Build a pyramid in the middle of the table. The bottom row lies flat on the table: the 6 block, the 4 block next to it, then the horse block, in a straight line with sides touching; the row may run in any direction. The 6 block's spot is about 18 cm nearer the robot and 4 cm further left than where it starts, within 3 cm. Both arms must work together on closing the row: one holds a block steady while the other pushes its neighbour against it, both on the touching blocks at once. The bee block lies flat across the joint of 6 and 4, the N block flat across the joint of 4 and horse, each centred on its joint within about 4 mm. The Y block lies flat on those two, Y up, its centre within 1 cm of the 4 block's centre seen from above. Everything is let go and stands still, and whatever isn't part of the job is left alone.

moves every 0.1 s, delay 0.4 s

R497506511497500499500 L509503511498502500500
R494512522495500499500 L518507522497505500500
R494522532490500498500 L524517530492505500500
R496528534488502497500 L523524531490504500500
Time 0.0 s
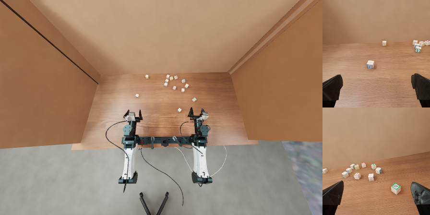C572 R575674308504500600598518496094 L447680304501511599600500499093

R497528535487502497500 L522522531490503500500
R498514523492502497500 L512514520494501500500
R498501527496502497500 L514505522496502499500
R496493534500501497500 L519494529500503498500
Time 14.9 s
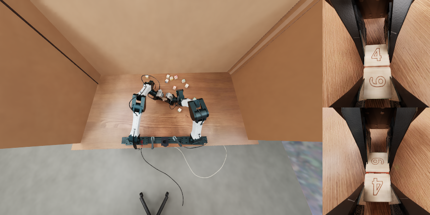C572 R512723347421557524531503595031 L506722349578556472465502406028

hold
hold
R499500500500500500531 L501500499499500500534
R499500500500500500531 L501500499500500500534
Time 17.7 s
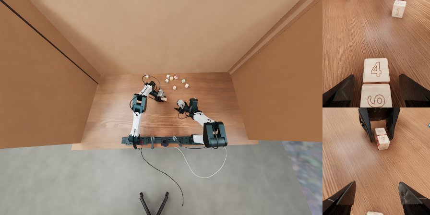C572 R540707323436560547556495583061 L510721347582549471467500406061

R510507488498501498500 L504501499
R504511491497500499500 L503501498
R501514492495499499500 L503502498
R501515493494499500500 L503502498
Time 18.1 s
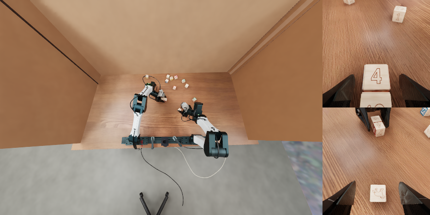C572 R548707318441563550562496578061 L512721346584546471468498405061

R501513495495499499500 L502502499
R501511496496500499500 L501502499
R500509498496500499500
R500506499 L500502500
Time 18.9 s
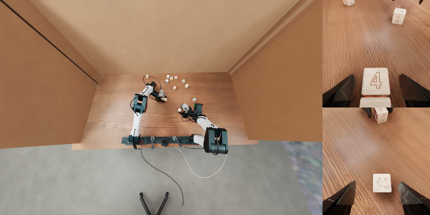C572 R549714315442569543562503578061 L512721346584546470468497405061

R500497501
R500498501
hold
hold
hold
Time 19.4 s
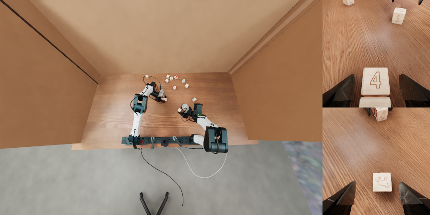C572 R549714316442569544562503578061 L512721346584546470468497405061

hold
R503505504502499500500
R505512507
R501519507
R496523504
R494520501
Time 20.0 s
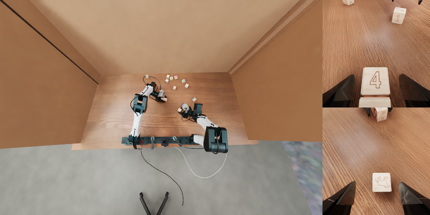C572 R549714316442569544562503578061 L512721346584546470468497405061

R495520496497500501500
R496516492496500501488
R497513490495500501488
R498510490496500501494
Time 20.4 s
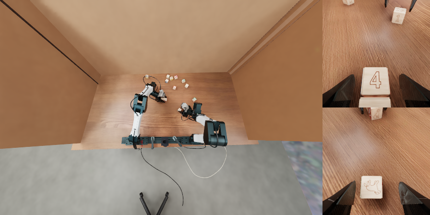C572 R550718321442567547562498579061 L512721346584546470468497405061

R498509490496500501500
R498509490496500501500
R498509490496500501500
R498508491496500501490
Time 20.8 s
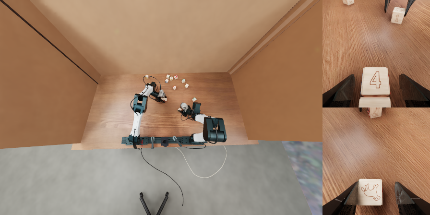C572 R550720321442567546561499579050 L512721346584546470468497405061

R498505493498500501490
R498502497499500501495
R499501498
hold
hold
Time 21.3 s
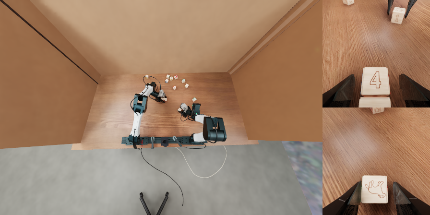C572 R549722319442568545561501579041 L512721346584546470468497405061

R500500500500500500475 L500500500500500499460
R499500500500500500475 L500500501500500499460
R499500500500500500485 L500500500500500499475
R500500500500500500485 L500500501501500500485
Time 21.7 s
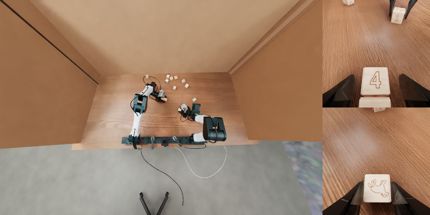C572 R549722319442568544562502579041 L512721346584546470468497405061

R500500500500500500485 L500500501501500500485
L500500500500500500485
R500486506506500500490
R499472512511500499490
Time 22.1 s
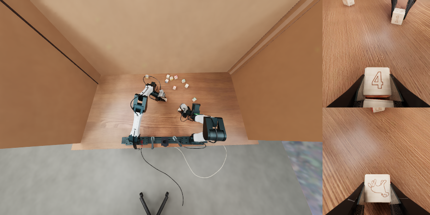C572 R549722319442568544562502579031 L513721346584545470468497405031

R489469522512496500490
R480473530510492500490
R474478537507490501490
R480483530505492501490
R477488527503491501490
R473492528501489500490
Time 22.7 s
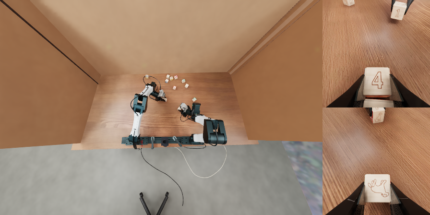C572 R546717323440564547558495581031 L513721346584545470468497405031

R467492533502486500490
R476490526504489500490
R477492524504490500490
R478495522502490499490
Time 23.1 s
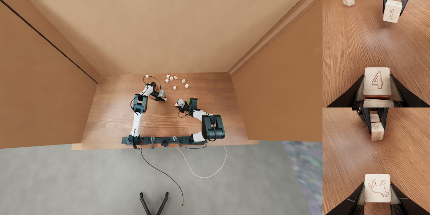C572 R538715331435564541551496586031 L513721346584545470468497405031

R477497523502490499490
R480495521503491500490
R483494518503493500490
R487497513502495500490
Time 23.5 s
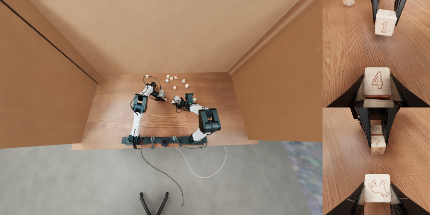C572 R530715338432565533541497591031 L513721346584545470468497405031

R491500509501496500490
R494502507
R494502507501498500490
R493501507501498500490
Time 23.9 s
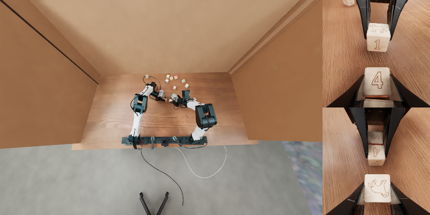C572 R525717343430566528535497594031 L513721346584545470468497405031

R493500509501498500490
R495498510
R496496510
R497494508
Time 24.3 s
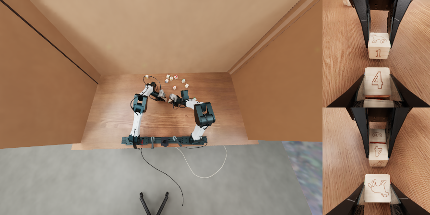C572 R524720342430567525534500594031 L513721346584545470468497405031

R497493508
R497493508
R497493508
R498495506
